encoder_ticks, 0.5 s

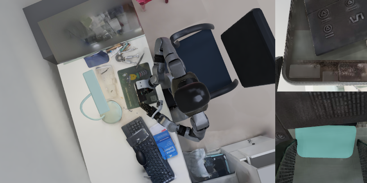R joints -1 -57 44 -45 87 7 -63, 179 -122 60, 55 9 -83, -16 -96 -21, 44. L joints -10 31 -40 -10 62 -17 -10, 215 -48 78, 45 -84 -30, -28 19 -94, 71. Camera 242 -58 1486, -2 -5 -100, -92 40 0
2037,1402,2546,1534,3041,2127,1330,44,1931,2403,1594,1934,2754,1851,1929,71

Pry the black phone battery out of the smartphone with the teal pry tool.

1996,1345,2640,1509,2951,2305,1292,30,1877,2394,1618,1960,2590,1850,1776,55
